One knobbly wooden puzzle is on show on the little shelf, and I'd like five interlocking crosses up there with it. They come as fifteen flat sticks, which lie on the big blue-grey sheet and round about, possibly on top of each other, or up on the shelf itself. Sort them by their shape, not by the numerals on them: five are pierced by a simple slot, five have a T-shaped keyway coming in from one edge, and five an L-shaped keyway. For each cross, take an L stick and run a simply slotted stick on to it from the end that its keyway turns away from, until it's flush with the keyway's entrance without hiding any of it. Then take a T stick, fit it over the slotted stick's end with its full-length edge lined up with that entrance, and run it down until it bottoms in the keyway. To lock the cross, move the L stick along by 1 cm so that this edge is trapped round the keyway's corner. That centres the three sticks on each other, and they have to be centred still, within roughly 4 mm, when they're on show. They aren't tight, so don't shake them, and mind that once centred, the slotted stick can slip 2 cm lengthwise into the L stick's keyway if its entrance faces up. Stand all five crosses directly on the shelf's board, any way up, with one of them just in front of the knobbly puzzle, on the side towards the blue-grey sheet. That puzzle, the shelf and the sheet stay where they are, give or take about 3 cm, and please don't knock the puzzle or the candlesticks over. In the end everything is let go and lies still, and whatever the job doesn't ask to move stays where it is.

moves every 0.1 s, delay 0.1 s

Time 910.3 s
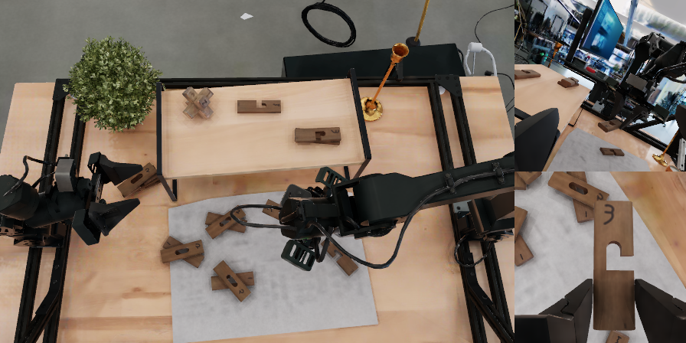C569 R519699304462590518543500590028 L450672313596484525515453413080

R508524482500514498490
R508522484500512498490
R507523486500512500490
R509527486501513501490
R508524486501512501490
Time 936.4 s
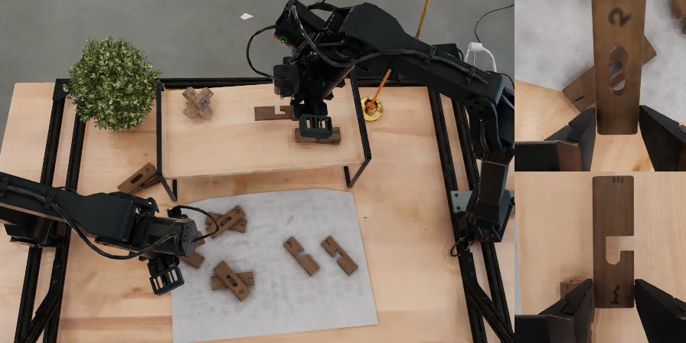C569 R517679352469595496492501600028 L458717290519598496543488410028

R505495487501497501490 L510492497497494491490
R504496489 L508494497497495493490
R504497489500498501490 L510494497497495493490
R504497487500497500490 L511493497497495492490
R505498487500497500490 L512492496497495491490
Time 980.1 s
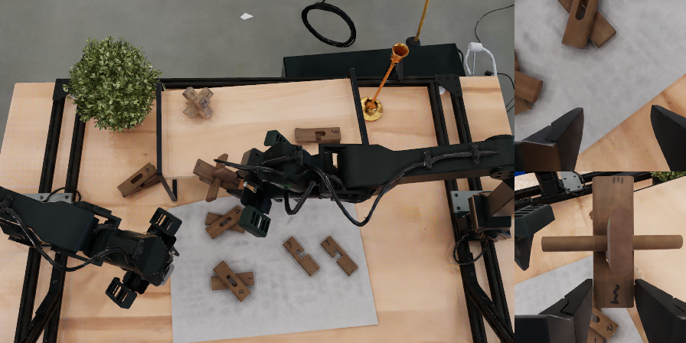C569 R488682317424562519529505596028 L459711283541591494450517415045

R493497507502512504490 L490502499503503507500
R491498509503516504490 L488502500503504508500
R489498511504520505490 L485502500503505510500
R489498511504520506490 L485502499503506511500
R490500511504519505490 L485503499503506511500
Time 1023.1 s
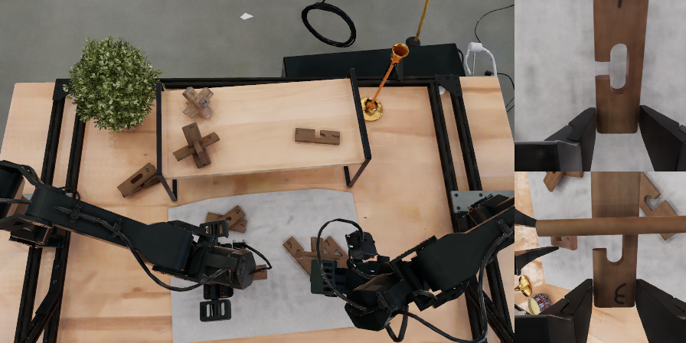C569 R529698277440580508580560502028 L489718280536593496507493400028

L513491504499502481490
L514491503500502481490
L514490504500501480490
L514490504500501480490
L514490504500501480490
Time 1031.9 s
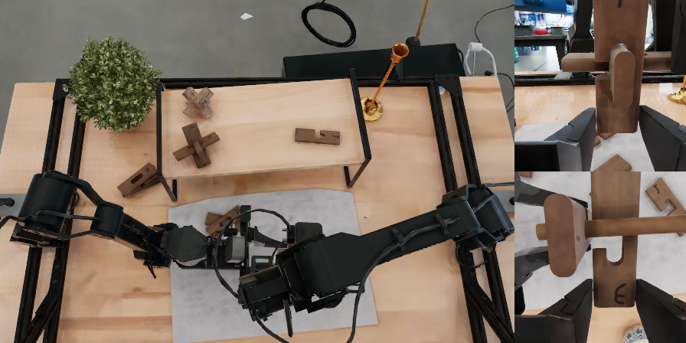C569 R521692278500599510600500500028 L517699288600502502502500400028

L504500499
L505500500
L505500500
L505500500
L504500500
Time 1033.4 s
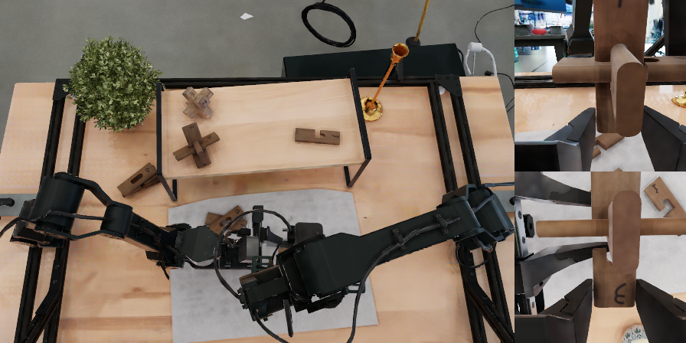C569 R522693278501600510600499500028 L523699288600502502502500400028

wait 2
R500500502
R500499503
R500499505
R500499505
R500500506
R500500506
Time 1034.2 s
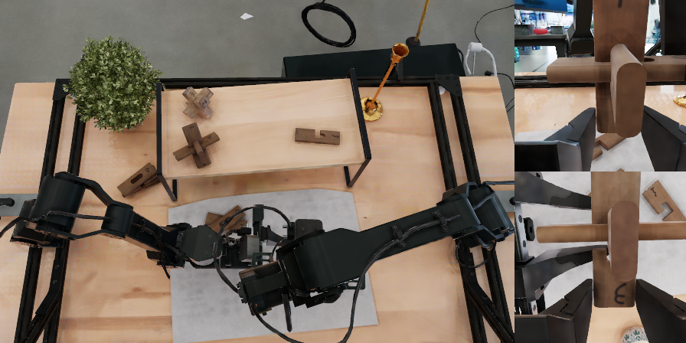C569 R522693279501600510600498500028 L523699289600502502502500400028

R500500504
hold
L500500500500500500519
L500500500500500500519
L500500500500500500516
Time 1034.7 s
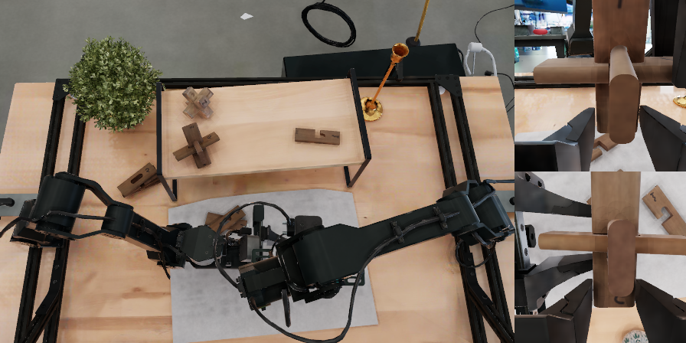C569 R522693281501599510600499500028 L523699289600502502502500400036

hold
hold
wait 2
L494500500
L488500500
L485500500
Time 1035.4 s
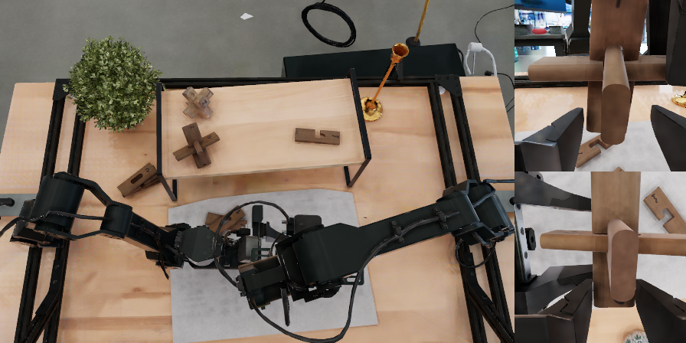C569 R521693281501599510600499500028 L522699288600502502502500400045

L485500500
L485500501
L484500501
L484500501
L485499501
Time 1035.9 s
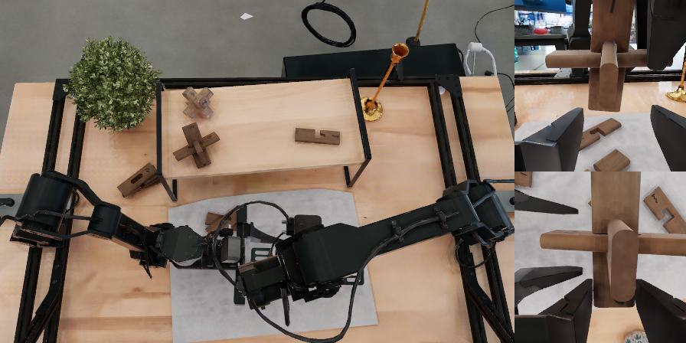C569 R521693281501599510600499500028 L514699288600502501501500400045

L489499500
R501499502500498501490 L489498500501500502500
R501498504500495501490 L487496499501501503500
R501498505501494500490 L485496499501501504500
R501498505501494500490 L485496499501501504500
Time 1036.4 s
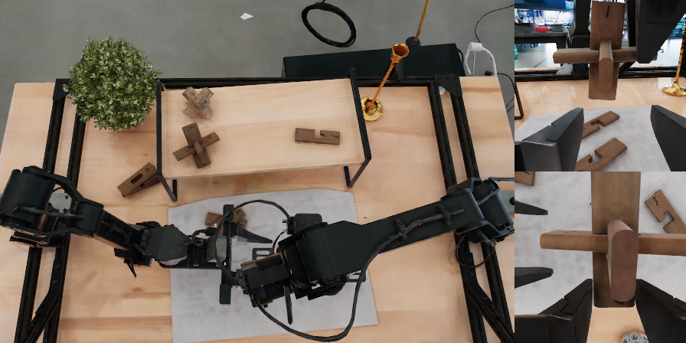C569 R522692282500600510600500504028 L508698288600504501501501400045

R501498505501494500490 L486495500501501504500
R502499504501495500490 L489496500
R500498505502495500490 L489497501501500505500
R500498507503494500490 L486497500502500508500
R501497508503494500490 L485497501502500509500
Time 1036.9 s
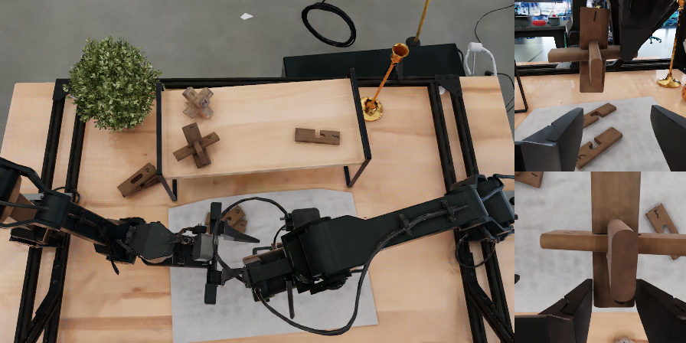C569 R522691284499599512599500514028 L502696287599512500499502400045

R501498507503493500490 L485498501502501509500
R500498505503495500490 L488498501501501507500
R500498506503495500490 L488499501501500507500
R500497508503495500490 L487499502501500508500
R500497509504494500490 L485499502502500509500
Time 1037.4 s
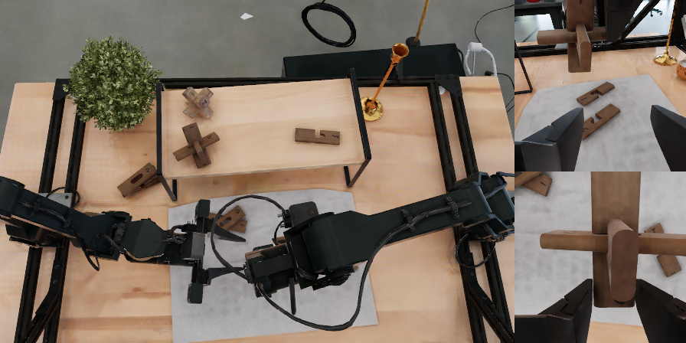C569 R522689287497599516597499523028 L495695287597526499498504400045

R500497509505493500490 L485499503502500510500
R500498507504496500490 L489499501501501507500
R499498507503496500490 L489499502501500507500
R499497510504495500490 L487499503502500508500
R499496512505494500490 L485499504502500509500
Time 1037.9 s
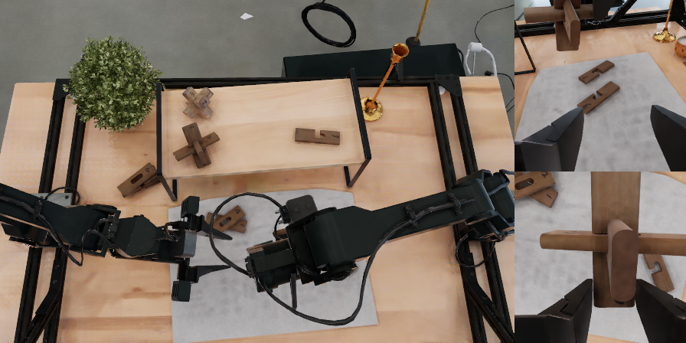C569 R522688291495597522595498532028 L489694288592540499497506400045

R499496512505494500490 L485500504502500509500
R499498507503496500490 L490499502501500506500
R498497509504497500490 L490499503502500506500
R497496512505496500490 L488499504502499508500
R497495514506495501490 L486500505502499510500
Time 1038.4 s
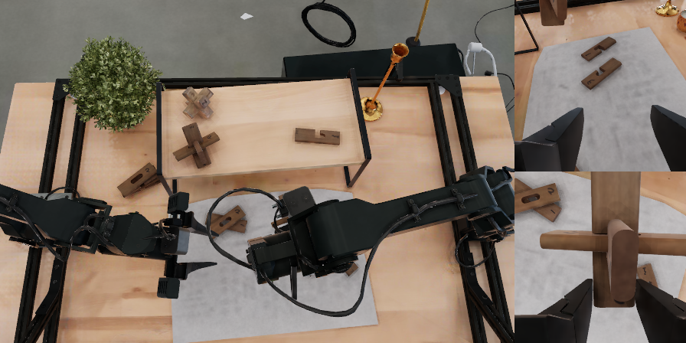C569 R521686296492596528592496540028 L482694289585552501496508400045

R497496515506494501490 L486501504502499510500
R498497510504496500490 L490501503501500506500
R498497510503496501490 L490500503501500506500
R497497511504495501490 L488500504502499508500
R496497513504494502490 L486501506502499510500
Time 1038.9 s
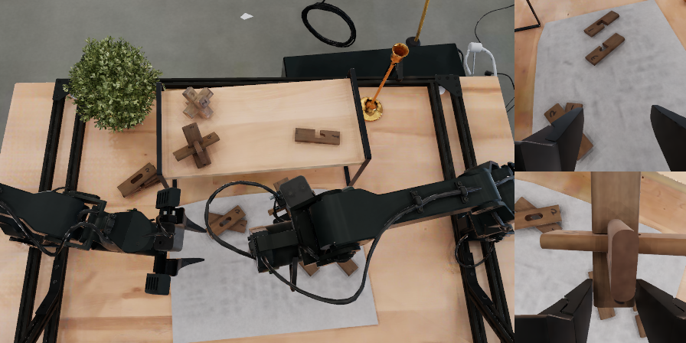C569 R519684302488593535588494547028 L476694291577564503496510401045

R497496514504494502490 L485501506502499510500
R497497513504493502490 L486501506502499510500
R496497512504493502490 L486502506502499510500
R496497512504493502490 L486502506501498510500
R497498511504493502490 L487502505501498510500
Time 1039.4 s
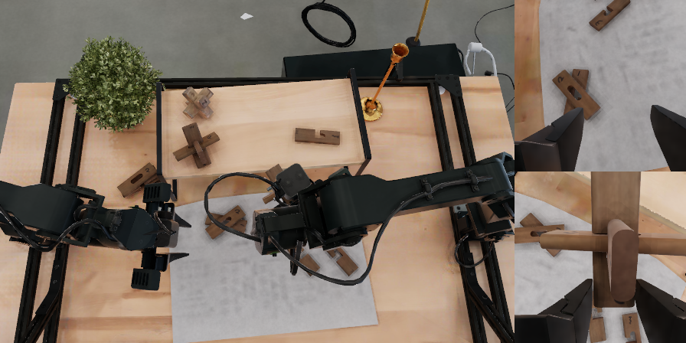C569 R517682309480590538582494557028 L469695294564576506495512401045

R497498513504493502490 L487502506501498510500
R496497514504493502490 L487502507500498510500
R496497515504494503490 L487502506500498510500
R496498513503494503490 L487503506500498510500
R496498514503494503490 L489503505500498509500
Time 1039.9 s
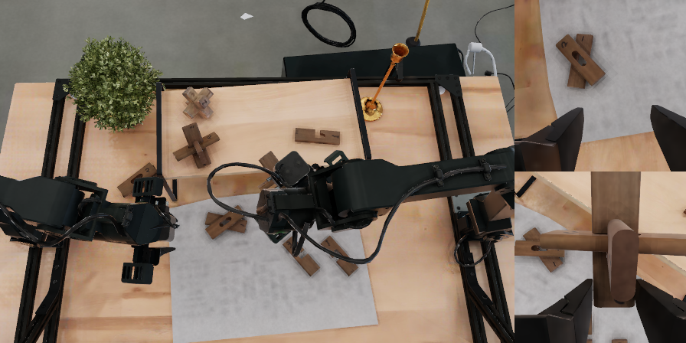C569 R515681315471587541575494566028 L462696296549587508496511401045

R495498514503495503490 L490502506500498508500
R495498515504495503490 L490502505500498508500
R496498514504495503490 L490502505500498508500
R496498513503496503490 L491502504499498507500
R496499513503496503490 L490503506499497506500
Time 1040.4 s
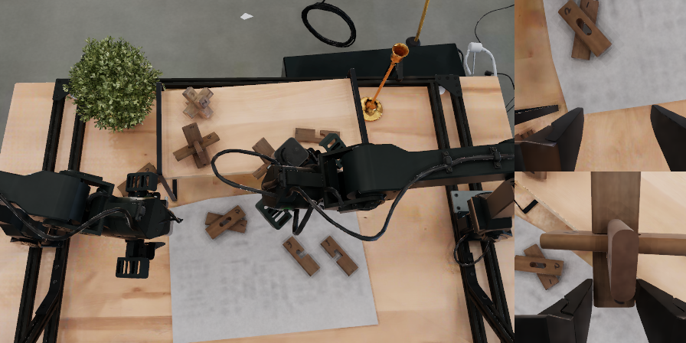C569 R512680322463583542569494572028 L457697299536593509498510401045

R495499513503497503490 L488504507498496506500
R495499514503497503490 L487504507498496506500
R496499513503497503490 L487504508499496506500
R496499513503497503490 L487504508498496506500
R497500510502498502490 L491502506499497504500
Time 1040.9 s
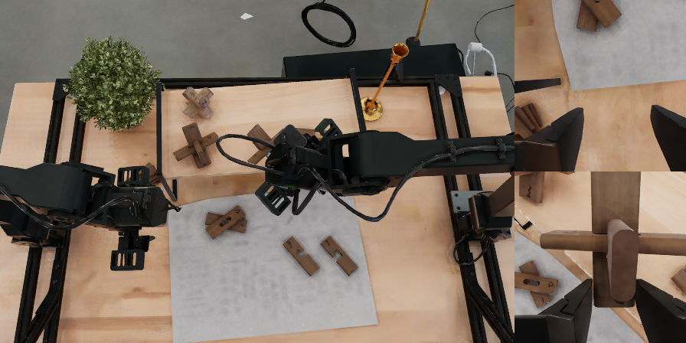C569 R510679329456578544565494576028 L451699302526596508504507400045

R496500509501498502490 L491503505498496501500
R496500510502499502490 L490504506498494500500
R496500512502499503490 L488505508497493501500
R496500512502499503490 L489504508497494500500
R496500512503499503490 L488504508497494500500
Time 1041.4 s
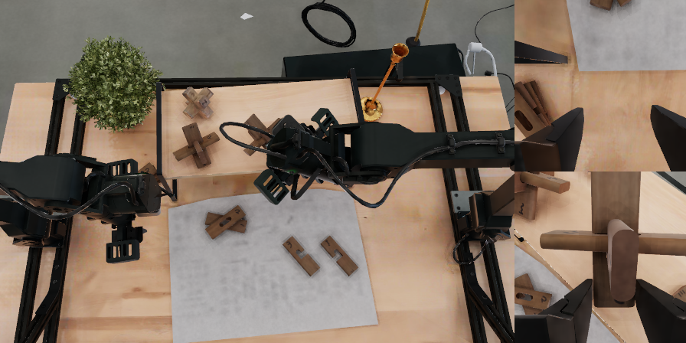C569 R508679334452575545563495577028 L446701305522597506513503401045

R497501511503499503490 L488505508498494500500
R497501507 L492503505499496500500
R497501508501499502490 L492503506499496501500
R497501510502500502490 L491504507499494501500
R496502513503500503490 L489506509499493501500
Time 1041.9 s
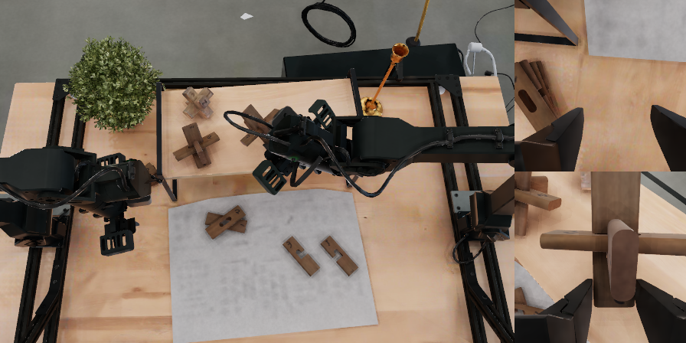C569 R506680339448571546562495578028 L441702308521598505522501402045

R496502513503500503490 L488506509499493501500
R496503512502500503490 L488506509499493501500
R496502511502500503490 L490505508499494500500
R496503512502502502490 L491505508499493501500
R496503513503503503490 L490505508499492501500
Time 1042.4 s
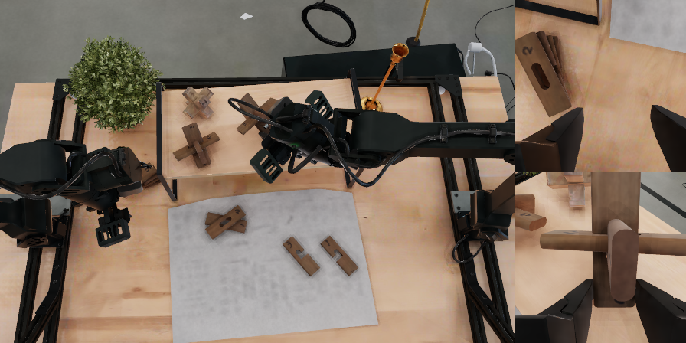C569 R504681345444567549563495578028 L435705312520598506534499406045

R496504514503504503490 L490506509500492501500
R496504513503503503490 L490506510500492501500
R497505512502503503490 L491506509500492502500
R498503508502502502490 L494503506500495501500
R498503507501503501490 L495503505499496501500
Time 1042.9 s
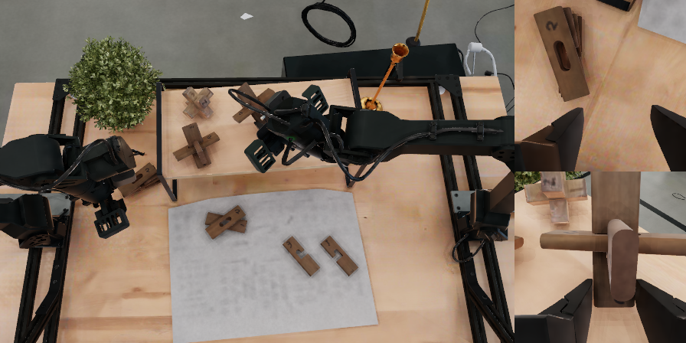C569 R501682351443561555567496574028 L430708316517598508546499411045

R498504507501504501490 L494504506499494501500
R497504507501505501490 L493505506499493501500
R498503508501505501490 L494504506500494501500
R498503507501504501490 L495504506500495501500
R499503506501504501490 L496503505500496501500
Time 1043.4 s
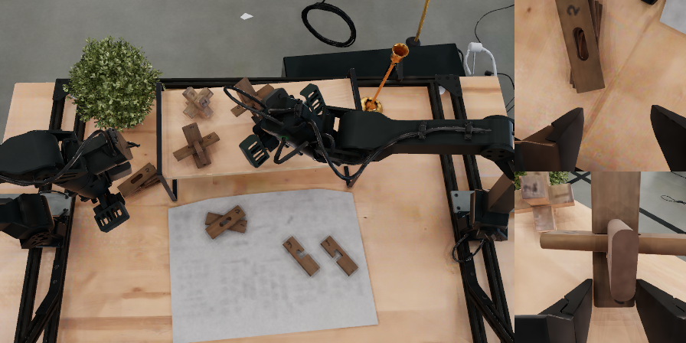C569 R500684354446559560572495569028 L427709319514599508554499416045

R499503505501503501490 L496503504499496501500
R499502504 L497503503499496501500
R499502503500502500490 L497503503500497501500
R499503504 L497503504500497501500
R499502503500502500490 L497503504499497501500
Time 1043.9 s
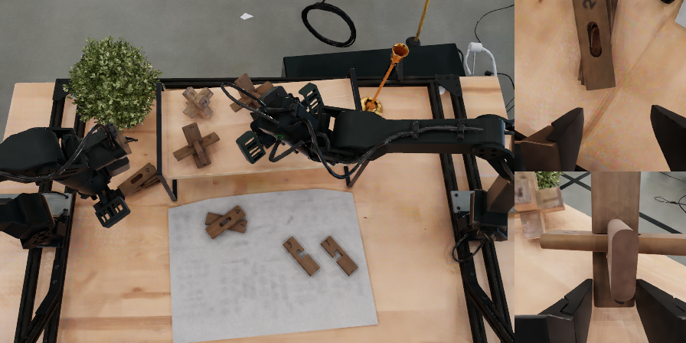C569 R500685357448558563575495566028 L426710321512599508559499420045

R499502503500503500490 L498503504500497501500
R499502503 L497503503500497501500
R499503503500502500490 L498503503499497501500
R499503503500502500490 L498503504499497501500
R499502503 L498503504499497501500
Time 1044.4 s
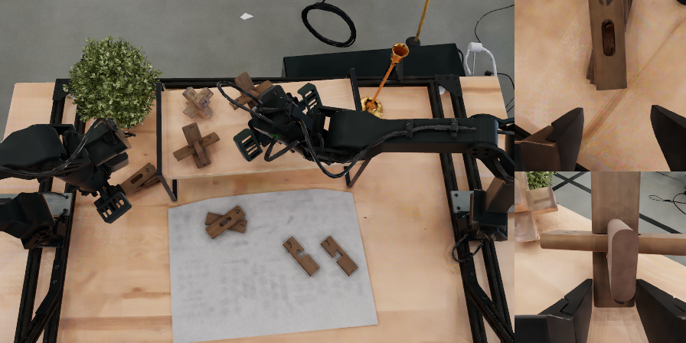C569 R499686358450558565577495564028 L425712323510599508564499423045

R499501503500502501490 L497503504500496501500
R499502503500503500490 L497503504500497502500
R500502503 L498502502
hold
hold
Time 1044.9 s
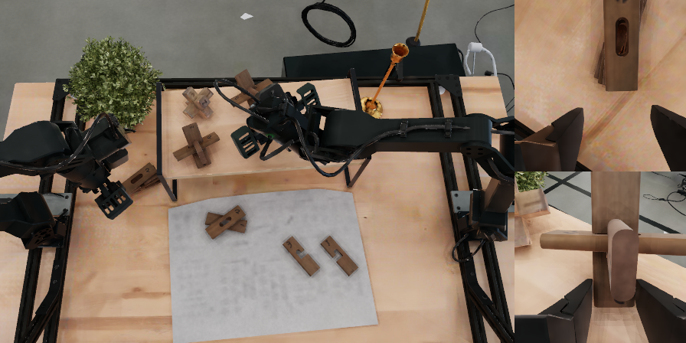C569 R499686360453558567579495561028 L424713324508599507567500426045

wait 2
R498502499
R498504499501499499490
R498504500
R499505500
R500504500
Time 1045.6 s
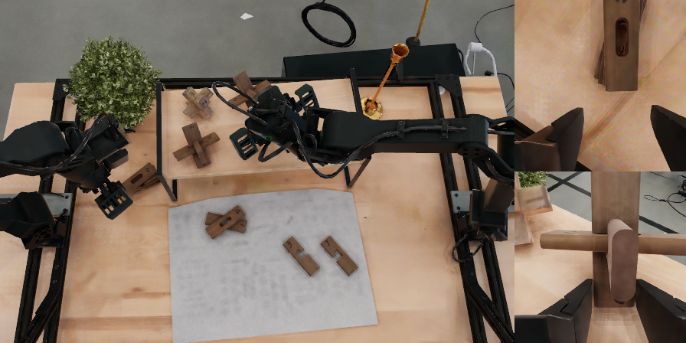C569 R498688359452557567579494561028 L424713324508599507567500426045

R501505500
R501506500
R500505500
R500505500
R500505500
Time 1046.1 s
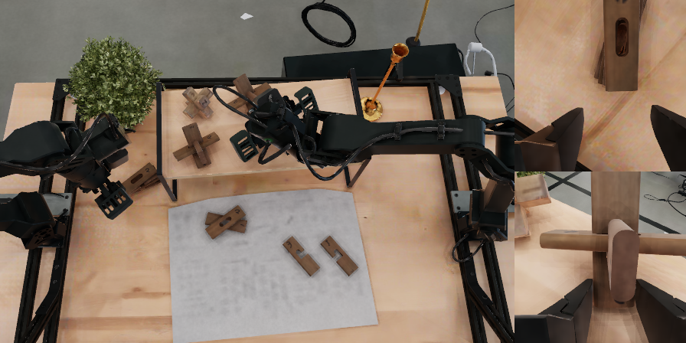C569 R498690359452557567579494561028 L424713324508599507567500426045

R500506500
R501506501
R500500500
R500500500500500500490
hold
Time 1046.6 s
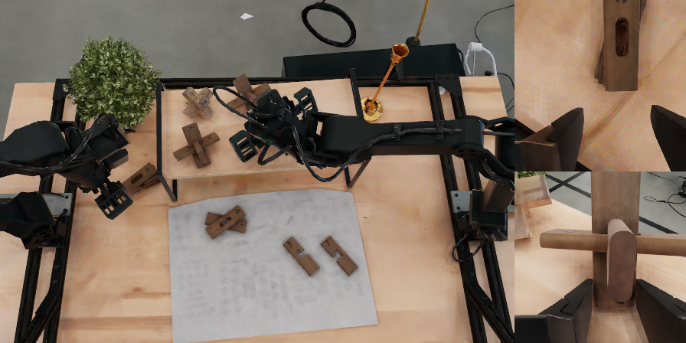C569 R498690359452557567579494561028 L424713324508599507567500426045

R501502500
hold
R501502500
R501502500500500500516
R500501501500500500516
R500501500500500500514
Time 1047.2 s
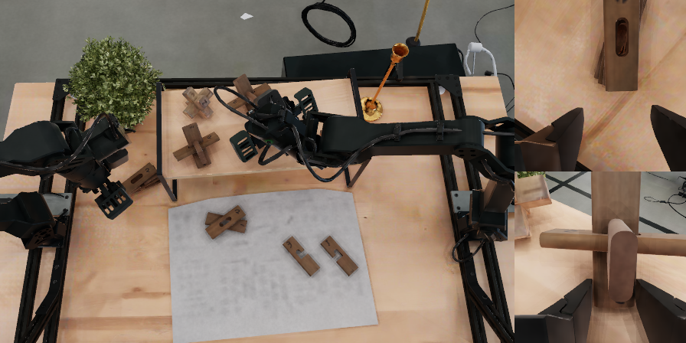C569 R498690359452557567579495561035 L424713324508599507567500426045

hold
hold
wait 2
R503496495
R506492490
R514481479
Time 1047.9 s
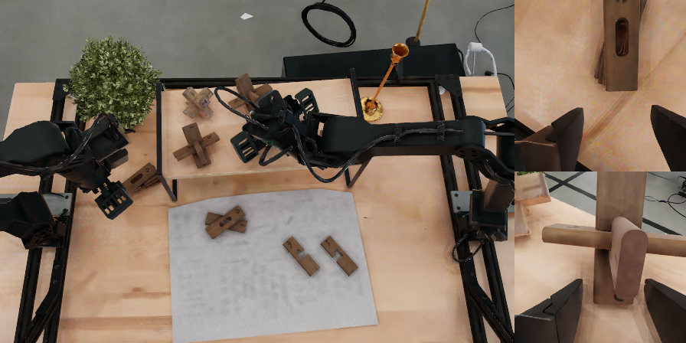C569 R499689358452557567579494561042 L424713324508599507567500426045

R520472471
R522476475499496494500
R522485485498492489500
R519492492497489486500
R515495492496487485500
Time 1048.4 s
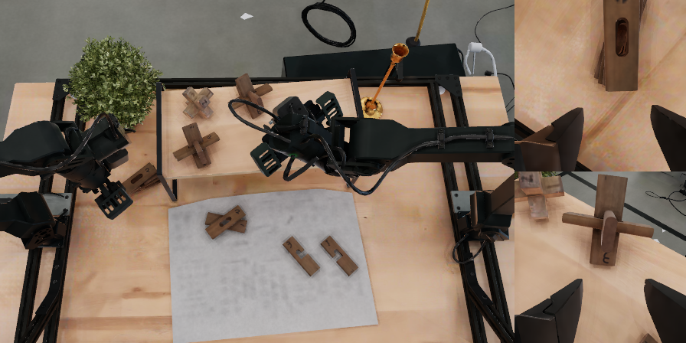C569 R509679349453562563574488567042 L424713324508599507567500426045

R514497494496487484500
R516499496496488484500
R517500496495488484500
R516501496494488485500
R516502497493488485500
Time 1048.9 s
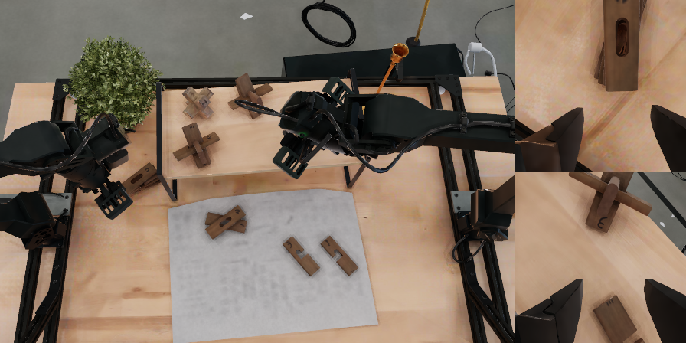C569 R517678346460578548553477582042 L424713324508599507567500426045

R516504498493488485500
R517505498492488486500
R517506498490488486500
R517507499489488487500
R517507499489488488500
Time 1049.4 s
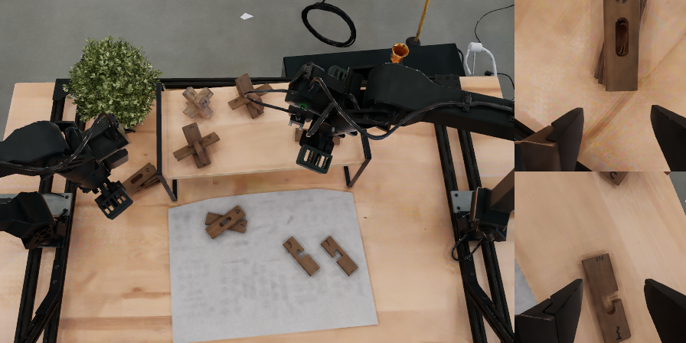C569 R525680346474592529529479593042 L424713324508599507567500426045

R515507499488490490500
R513506498489491492500
R510504499491493494500
R508503499494495496500
R507503499495497497500
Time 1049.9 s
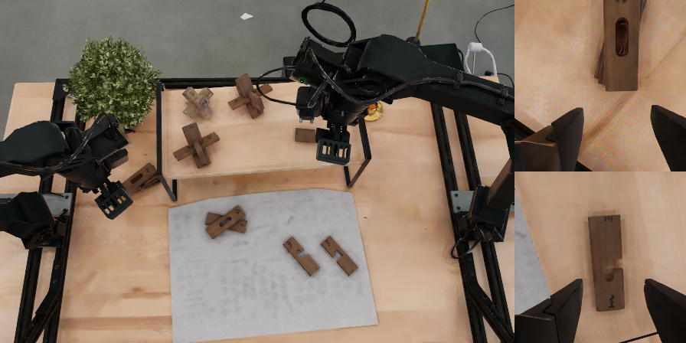C569 R532682346485598509512493599042 L424713324508599507567500426045

R506503499496498498500
R504502499496497498500
R504503499496497498500
R505502499497498498500
R504502500497499499500
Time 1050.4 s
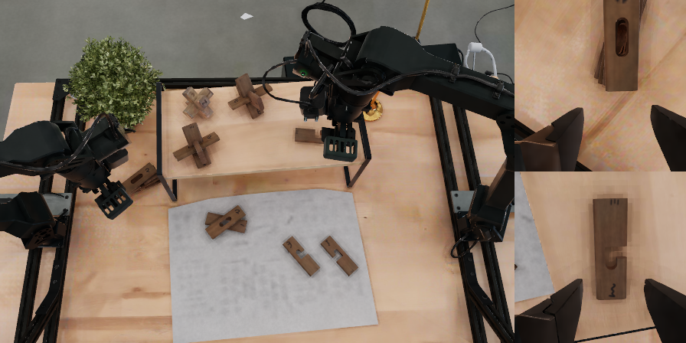C569 R534683345489599502508499600042 L424713324508599507567500426045

R502501500
hold
hold
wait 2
R502503500 L498505499500499500500
R503506500 L496511498
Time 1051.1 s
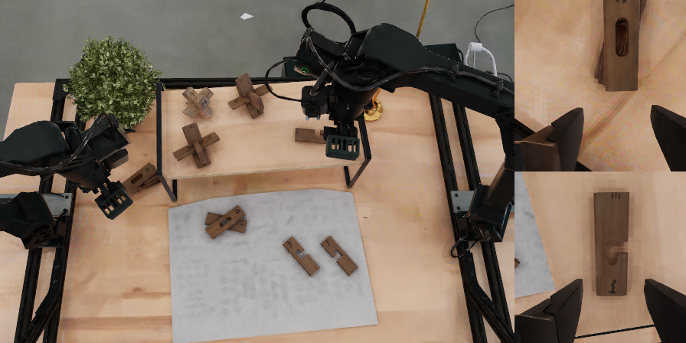C569 R535684345490599500507501600042 L423713324508599507567500426045

R503507500500499500500 L495514498
R503506500 L496513498
R502503499 L498508499
R501503499 L502504501
R501503500 L507501503
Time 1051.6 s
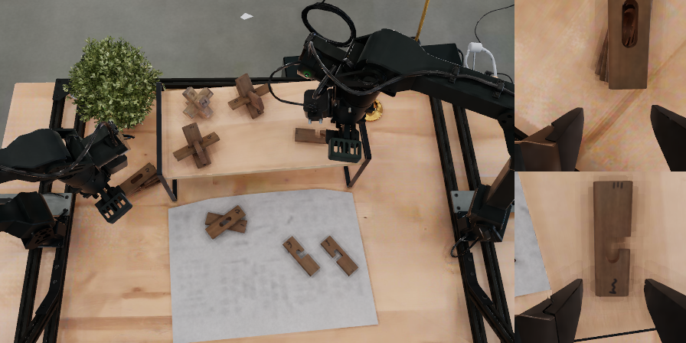C569 R537686345490599500506501600042 L422718323508599507568500426045

R502504500 L509501504
R502503500 L509501503
R501502499 L507501503
R501502499 L506501503
R501502500501499500500 L505501502
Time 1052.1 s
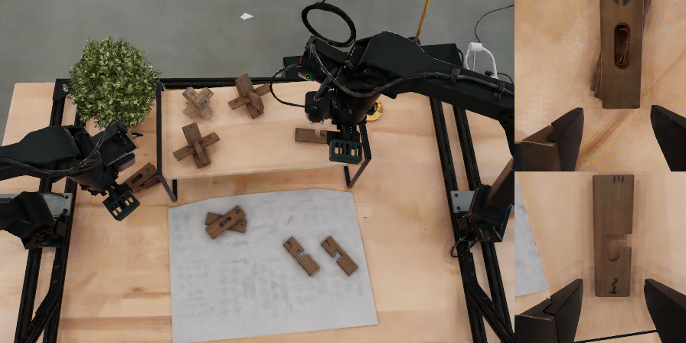C569 R537688345490599500506501600042 L426719325508599507567500426045

R501503500 L505501502
R501502500 L505501502
R501501500 L505500502
L503500501
R501503500 L502502501
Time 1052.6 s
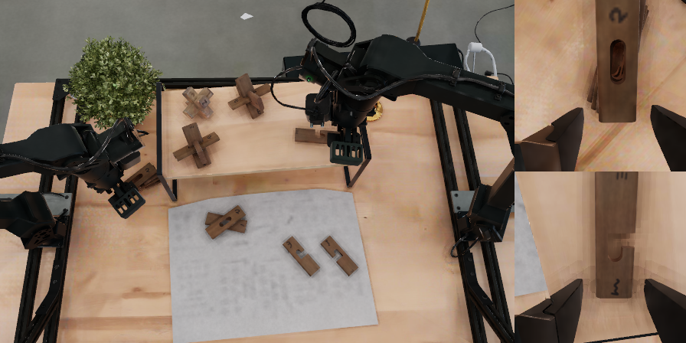C569 R538689345489599500505501600042 L428719326508599507567500426045

R500504499 L500504500
R500505500 L500505500
R501505500 L499505500
R501505500 L499505500
R500505500 L500505500
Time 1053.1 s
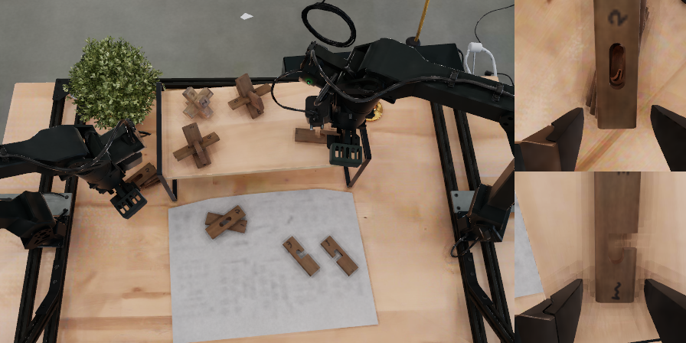C569 R538691345489599500505501600042 L428720326508599507567500426045

R500505500 L499505500
R500503499 L500503500
R500501499500500500460 L499502500500499500460
R501500500500500500460 L500501500500499500460
R500500501500500500471 L500501500500500500468
